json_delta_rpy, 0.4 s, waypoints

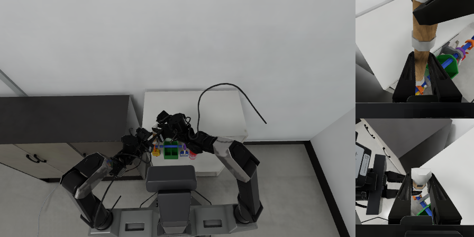R 347 74 176, 51 74 -45, 78 -62 -13, 23. L 340 87 112, 74 -57 -37, -63 -78 -6, 18. Camera -81 -7 958, 52 -3 -86, -4 -100 1

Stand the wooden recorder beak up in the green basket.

{"right": {"position": {"x": -1.5, "y": 2.1, "z": -13.1}, "rotation": {"roll": -0.1, "pitch": 0.0, "yaw": 0.1}, "grip": 0.00}, "left": {"position": {"x": 0.3, "y": 1.9, "z": -3.6}, "rotation": {"roll": 0.5, "pitch": 0.4, "yaw": 0.0}, "grip": 0.00}}
